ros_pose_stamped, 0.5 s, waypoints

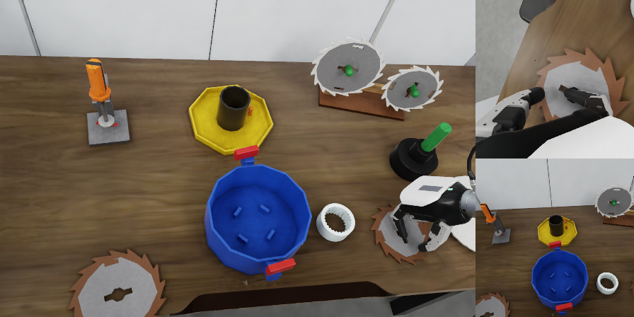R 291 -308 17, -44 3 -90, 82 43 -38, 27, tips -5 118 183, -5 164 178, -14 122 115, -33 124 111, -52 127 109. L 209 268 5, 95 -30 0, -1 -1 -100, 3, tips 9 133 173, 7 154 171, 17 124 114, 36 124 110, 55 128 108. Camera 84 181 724, 50 -20 -84, -16 -98 14
right_pose: {position: {x: 0.2908, y: -0.3081, z: 0.0172}, orientation: {x: -0.521, y: -0.823, z: 0.108, w: 0.198}}
right_gripper: {position: 0.0267}
right_thumb: {thumb_x: -0.0054, thumb_y: 0.1183, thumb_z: 0.1827}
right_index: {index_x: -0.0045, index_y: 0.1637, index_z: 0.1781}
right_middle: {middle_x: -0.0142, middle_y: 0.1221, middle_z: 0.1148}
right_ring: {ring_x: -0.0333, ring_y: 0.1239, ring_z: 0.1111}
right_little: {little_x: -0.0521, little_y: 0.1273, little_z: 0.1087}
left_pose: {position: {x: 0.2094, y: 0.2684, z: 0.0046}, orientation: {x: -0.422, y: 0.568, z: -0.572, w: 0.414}}
left_gripper: {position: 0.0033}
left_thumb: {thumb_x: 0.0088, thumb_y: 0.1327, thumb_z: 0.1734}
left_index: {index_x: 0.0068, index_y: 0.1545, index_z: 0.1715}
left_middle: {middle_x: 0.0172, middle_y: 0.1237, middle_z: 0.1144}
left_ring: {ring_x: 0.0356, ring_y: 0.1241, ring_z: 0.1103}
left_little: {little_x: 0.0550, little_y: 0.1279, little_z: 0.1081}

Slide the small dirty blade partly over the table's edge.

right_pose: {position: {x: 0.2379, y: -0.3071, z: 0.0142}, orientation: {x: -0.519, y: -0.821, z: 0.112, w: 0.212}}
right_gripper: {position: 0.0330}
right_thumb: {thumb_x: -0.0054, thumb_y: 0.1187, thumb_z: 0.1825}
right_index: {index_x: -0.0045, index_y: 0.1635, index_z: 0.1780}
right_middle: {middle_x: -0.0141, middle_y: 0.1221, middle_z: 0.1147}
left_pose: {position: {x: 0.2097, y: 0.2688, z: 0.0049}, orientation: {x: -0.424, y: 0.565, z: -0.572, w: 0.416}}
left_gripper: {position: 0.0000}
left_little: {little_x: 0.0550, little_y: 0.1279, little_z: 0.1080}
